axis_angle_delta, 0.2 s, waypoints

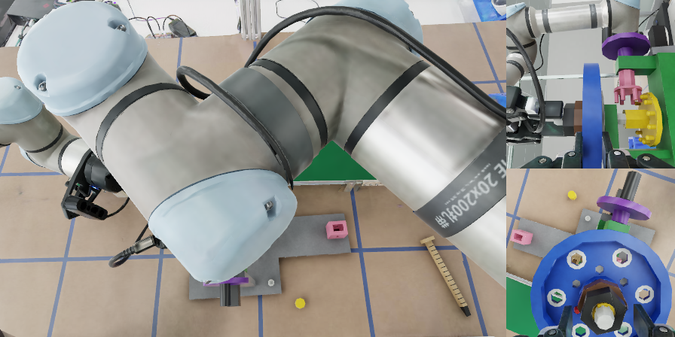R 335 60 348, 2 -9 -100, -36 93 -9, 58. L 363 125 299, -40 -91 10, 1 -11 -99, 19. Camera 179 -22 807, 41 3 -91, -2 -100 -5

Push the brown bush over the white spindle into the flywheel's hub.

right position: -0.3 -0.6 3.5; rotation: -0.26 -0.04 -0.96 0.6; gripper: 5.8
left position: 0.1 0.0 0.0; rotation: -0.09 0.43 0.90 0.6; gripper: 0.0
